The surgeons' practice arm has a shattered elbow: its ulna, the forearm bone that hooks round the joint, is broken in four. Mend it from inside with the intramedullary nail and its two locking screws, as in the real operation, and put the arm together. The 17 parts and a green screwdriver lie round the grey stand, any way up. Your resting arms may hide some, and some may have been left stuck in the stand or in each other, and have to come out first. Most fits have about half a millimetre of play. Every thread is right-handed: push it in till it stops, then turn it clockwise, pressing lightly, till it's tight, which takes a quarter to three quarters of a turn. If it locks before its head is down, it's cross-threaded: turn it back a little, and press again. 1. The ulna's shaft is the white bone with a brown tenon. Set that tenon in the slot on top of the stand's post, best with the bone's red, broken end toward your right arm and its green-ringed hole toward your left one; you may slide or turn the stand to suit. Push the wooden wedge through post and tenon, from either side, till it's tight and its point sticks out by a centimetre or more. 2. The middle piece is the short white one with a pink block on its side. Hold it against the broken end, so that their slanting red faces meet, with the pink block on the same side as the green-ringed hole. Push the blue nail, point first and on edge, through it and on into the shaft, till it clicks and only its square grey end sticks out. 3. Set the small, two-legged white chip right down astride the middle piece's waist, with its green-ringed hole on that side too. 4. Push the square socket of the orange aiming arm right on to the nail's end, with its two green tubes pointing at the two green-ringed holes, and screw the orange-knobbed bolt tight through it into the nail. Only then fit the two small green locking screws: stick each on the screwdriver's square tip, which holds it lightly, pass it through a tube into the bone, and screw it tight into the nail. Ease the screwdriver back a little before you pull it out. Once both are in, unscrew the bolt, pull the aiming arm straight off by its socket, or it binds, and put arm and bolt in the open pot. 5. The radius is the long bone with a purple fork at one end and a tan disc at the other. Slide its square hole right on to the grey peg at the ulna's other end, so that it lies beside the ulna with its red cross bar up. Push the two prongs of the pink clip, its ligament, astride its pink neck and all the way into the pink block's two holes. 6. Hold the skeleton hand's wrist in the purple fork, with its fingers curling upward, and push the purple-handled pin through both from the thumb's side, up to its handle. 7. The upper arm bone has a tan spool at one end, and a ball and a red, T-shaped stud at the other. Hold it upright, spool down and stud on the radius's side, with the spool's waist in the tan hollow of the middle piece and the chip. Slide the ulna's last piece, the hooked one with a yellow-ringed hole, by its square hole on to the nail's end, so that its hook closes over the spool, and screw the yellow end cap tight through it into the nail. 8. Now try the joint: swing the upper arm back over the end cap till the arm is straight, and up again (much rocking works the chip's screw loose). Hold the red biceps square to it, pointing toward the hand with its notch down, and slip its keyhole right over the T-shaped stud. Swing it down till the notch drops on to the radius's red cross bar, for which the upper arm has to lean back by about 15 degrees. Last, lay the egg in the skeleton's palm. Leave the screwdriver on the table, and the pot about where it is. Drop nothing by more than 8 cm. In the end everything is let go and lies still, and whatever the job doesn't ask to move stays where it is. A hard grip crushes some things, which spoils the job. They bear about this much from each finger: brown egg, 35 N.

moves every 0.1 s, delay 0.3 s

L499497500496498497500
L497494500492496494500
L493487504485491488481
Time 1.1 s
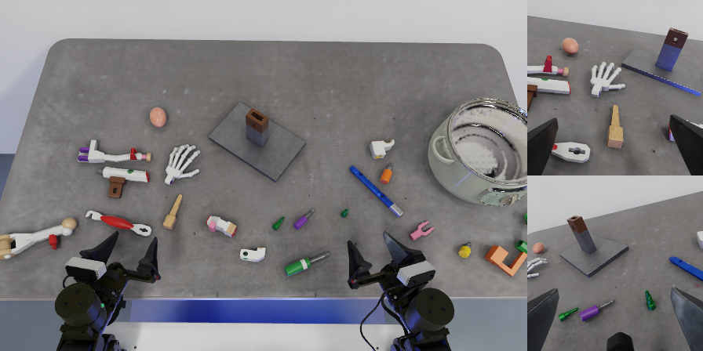C564 R558698309465519592590532528089 L438703310525526593596479480089

L491484506480487484481
L490482513476482482472
L489484517474479481482
L488488524473476482487
L488492528473474483500
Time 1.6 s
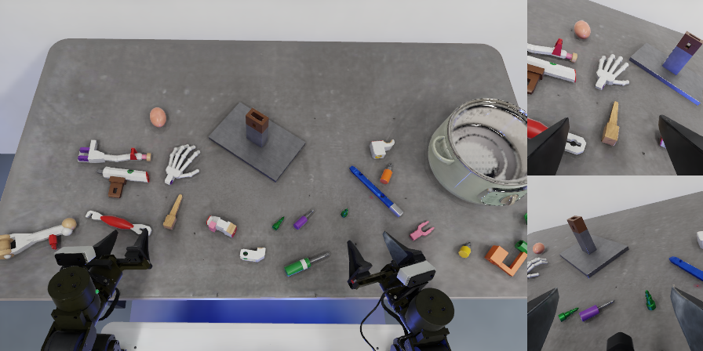C564 R558698309465519592590532528089 L436697312519542589593462498067

L489499533474472485500
L490504536475471487500
L491513540476469490500
L491518541476468493500
L491528540478468497500
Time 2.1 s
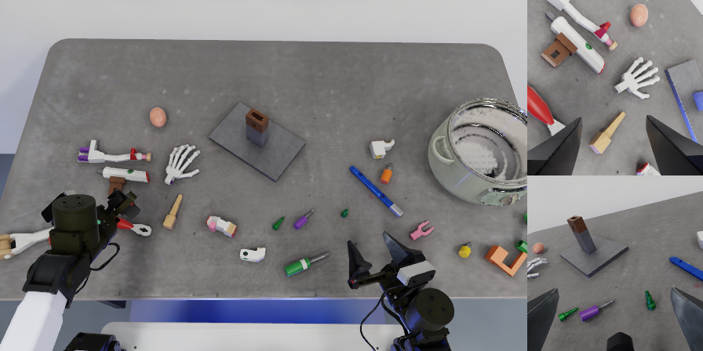C564 R558698309465519592590532528089 L431692326504573568571450549051

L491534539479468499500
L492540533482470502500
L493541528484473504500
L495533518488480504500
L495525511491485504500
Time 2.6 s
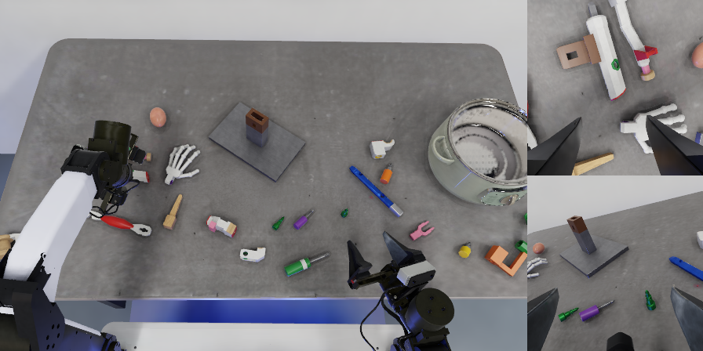C564 R558698309465519592590532528089 L429703347486592536533470590051

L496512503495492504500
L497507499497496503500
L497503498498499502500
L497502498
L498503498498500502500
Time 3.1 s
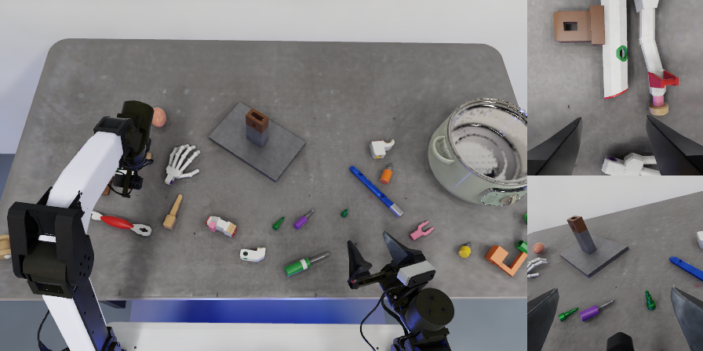C564 R558698309465519592590532528089 L428714355476595519511484598051

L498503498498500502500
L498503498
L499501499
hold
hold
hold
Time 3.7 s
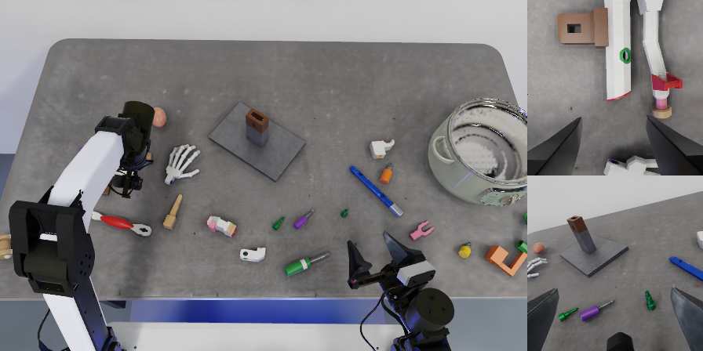C564 R558698309465519592590532528089 L427715355475595517510485598051

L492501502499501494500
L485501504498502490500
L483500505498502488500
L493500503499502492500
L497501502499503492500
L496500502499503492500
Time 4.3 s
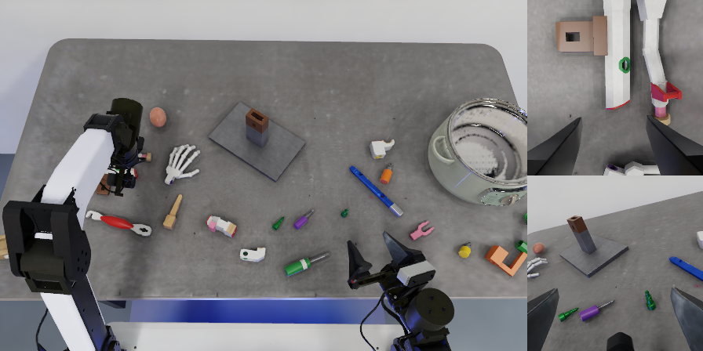C564 R558698309465519592590532528089 L423715356481597516509486599051

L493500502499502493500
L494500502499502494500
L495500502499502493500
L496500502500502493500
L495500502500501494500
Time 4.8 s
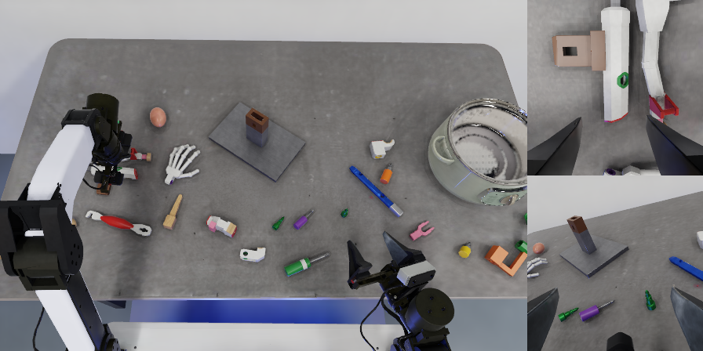C564 R558698309465519592590532528089 L419715357492599514510486599051

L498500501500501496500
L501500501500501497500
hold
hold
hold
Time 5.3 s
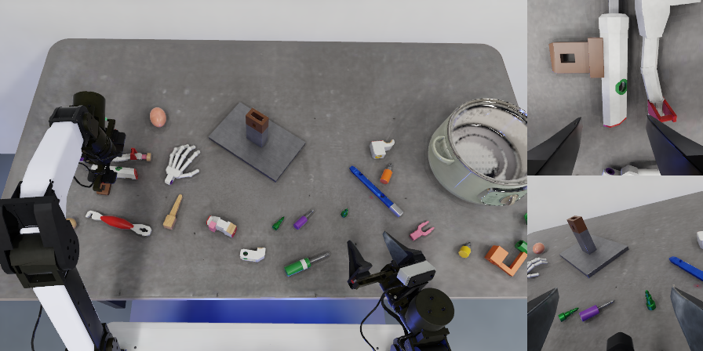C564 R558698309465519592590532528089 L417715357499599514510487599051

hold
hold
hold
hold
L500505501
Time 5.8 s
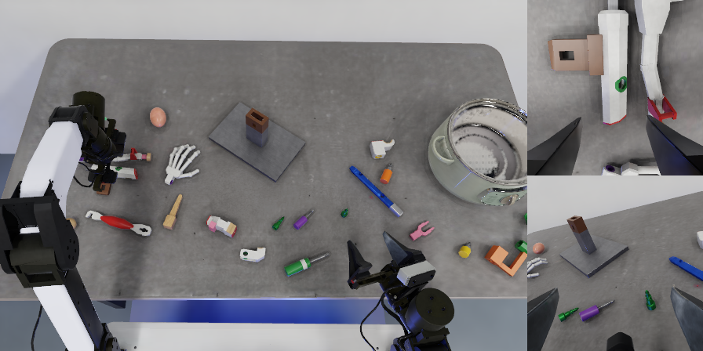C564 R558698309465519592590532528089 L418715357500599514511487599051

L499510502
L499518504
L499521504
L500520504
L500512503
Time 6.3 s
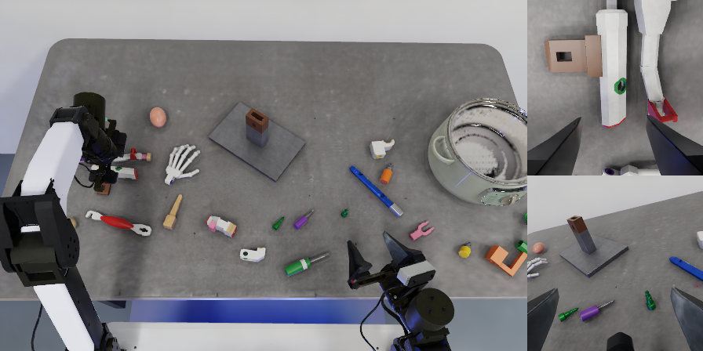C564 R558698309465519592590532528089 L417717358501599514511486599051

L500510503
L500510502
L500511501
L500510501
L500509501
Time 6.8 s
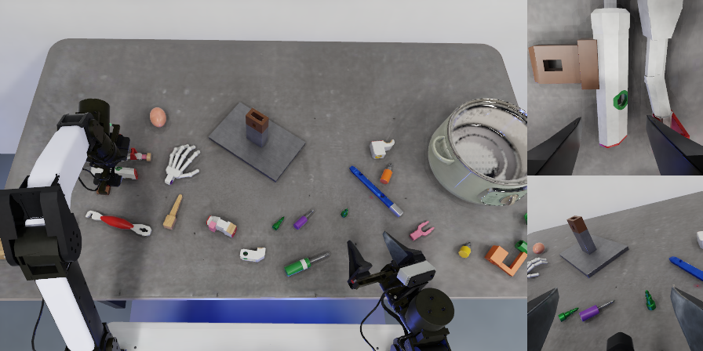C564 R558698309465519592590532528089 L417724359501599514511486598051

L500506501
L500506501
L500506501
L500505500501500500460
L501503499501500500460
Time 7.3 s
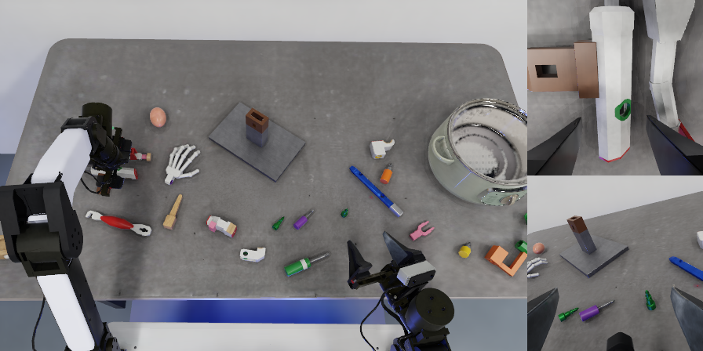C564 R558698309465519592590532528089 L417728360501599514511486599051

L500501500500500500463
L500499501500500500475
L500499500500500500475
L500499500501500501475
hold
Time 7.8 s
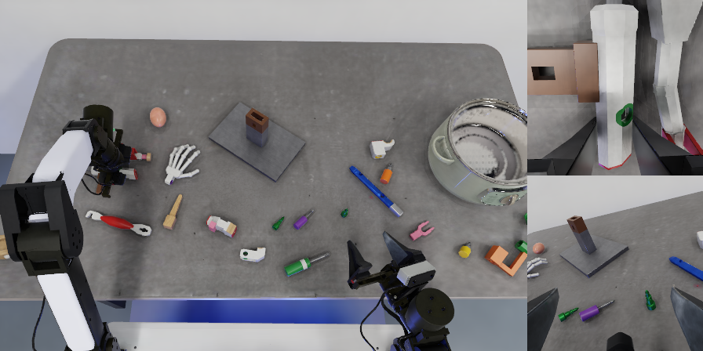C564 R558698309465519592590532528089 L417729360501599514511486598026

hold
hold
hold
hold
hold
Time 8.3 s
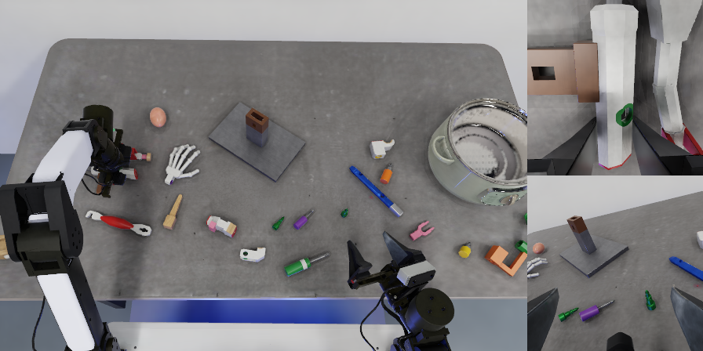C564 R558698309465519592590532528089 L417729360501599514511486598026

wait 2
L500496500
L500491500
L501480493
L501470488
L504465480
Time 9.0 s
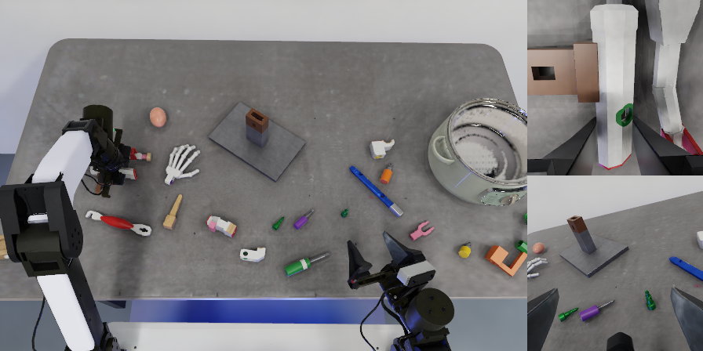C564 R558698309465519592590532528089 L417729360500599514511486598026

L506466475501501500490
L514475489506503499490
L522483508511505499490
L533490531517507499490
L539491544521507498490
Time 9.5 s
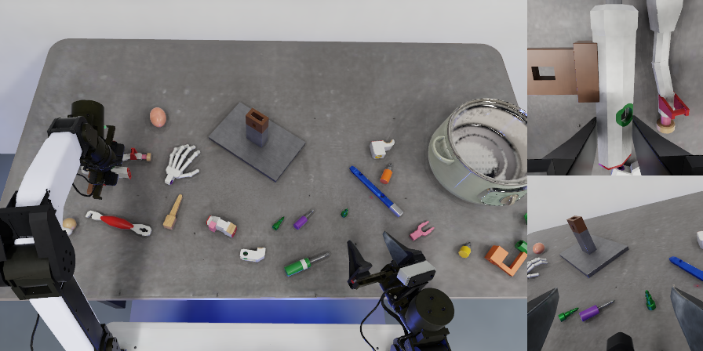C564 R558698309465519592590532528089 L418714353500598518511483598026

L544489549524508496490
L546487548524508495490
L550484543524508494490
L553481540524509493490
L555477535523509492490
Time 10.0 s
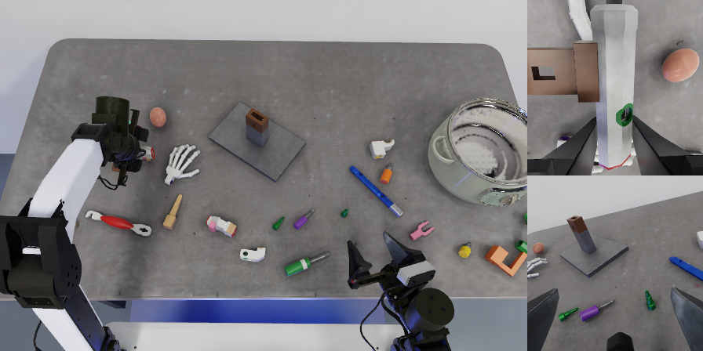C564 R558698309465519592590532528089 L434709367505590544521456587026

L556475532523509492490
L558472525523509491490
L559469521523509490490
L558466515522510489490
L558464511522510489490
